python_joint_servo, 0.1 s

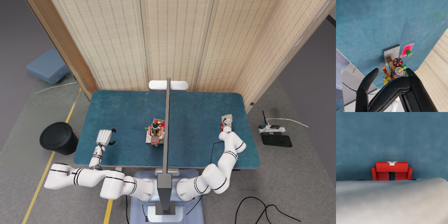R joints 50 -83 -3 -47 -21 29 -48, 518 -502 54, 0 -2 -100, 100 -6 0, 91, tips -32 72 141, -40 150 148, -35 73 84, -48 74 69, -61 80 56. L joints -12 -60 -5 -107 83 78 18, 350 350 212, 31 -64 -70, 90 -4 44, 55, tips 32 84 124, 52 133 140, 44 73 82, 57 75 69, 70 80 55. Camera -156 -2 1303, 54 -1 -84, -1 -100 1
right.servo_j([0.871, -1.453, -0.050, -0.821, -0.360, 0.504, -0.830])
right.gripper.move(0.091)
right.move_thumb(-0.032, 0.072, 0.141)
right.move_index(-0.040, 0.150, 0.148)
right.move_middle(-0.035, 0.073, 0.084)
right.move_ring(-0.048, 0.074, 0.069)
right.move_little(-0.061, 0.080, 0.056)
left.servo_j([-0.208, -1.044, -0.083, -1.868, 1.447, 1.359, 0.315])
left.gripper.move(0.055)
left.move_thumb(0.032, 0.084, 0.124)
left.move_index(0.052, 0.133, 0.140)
left.move_middle(0.044, 0.073, 0.082)
left.move_ring(0.057, 0.075, 0.069)
left.move_little(0.070, 0.080, 0.055)

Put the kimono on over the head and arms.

right.servo_j([0.862, -1.485, -0.047, -0.772, -0.386, 0.492, -0.810])
right.gripper.move(0.097)
left.servo_j([-0.207, -1.045, -0.082, -1.865, 1.448, 1.360, 0.317])
left.gripper.move(0.061)
left.move_index(0.052, 0.132, 0.140)
